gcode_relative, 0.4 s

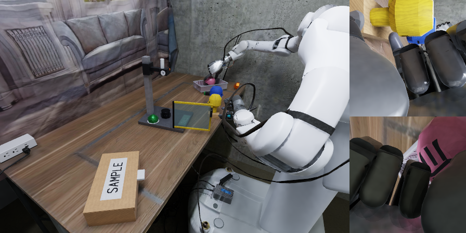R 569 -544 68, 50 -39 -77, -68 -73 -7, 75, tips -53 -119 236, -53 -213 236, -13 -140 136, 7 -140 130, 21 -146 122. L 307 -27 85, 90 -20 -40, -1 -90 43, 37, tips -62 147 220, -61 193 220, -25 149 130, -6 151 126, 10 156 118. Camera 98 807 546, 44 -74 -51, -86 -51 0

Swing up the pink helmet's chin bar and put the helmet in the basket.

T1 G91 G1 X-0.3 Y0.4 Z-11.4 A0.1 B-0.2 C0.3 S31.5
T2 G91 G1 X0.0 Y0.0 Z0.0 A0.0 B0.0 C0.0 S40.0
